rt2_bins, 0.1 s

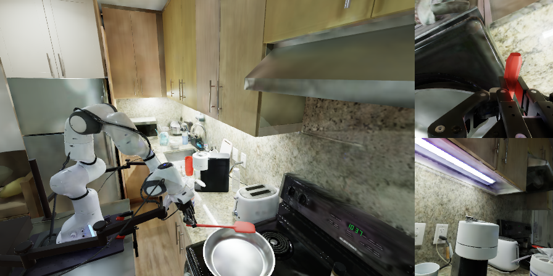R 480 -290 161, 33 -16 -93, 48 88 2, 16. Camera 203 -1040 863, 40 86 -30, 91 -42 0

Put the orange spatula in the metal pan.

0 128 124 127 132 134 117 254
